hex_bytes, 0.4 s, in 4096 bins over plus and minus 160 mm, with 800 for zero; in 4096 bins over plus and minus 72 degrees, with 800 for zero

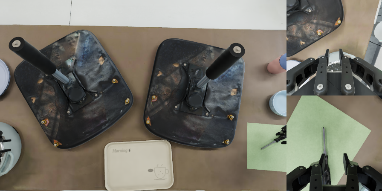R 608 797 -61, -21 97 -10, -45 -1 90, 39. L -425 601 -68, 1 100 0, 6 0 -100, 26. Camera 874, 1 99 15, 100 -1 0

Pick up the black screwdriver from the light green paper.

7997978728017ED7F891B800800800800800800B4B
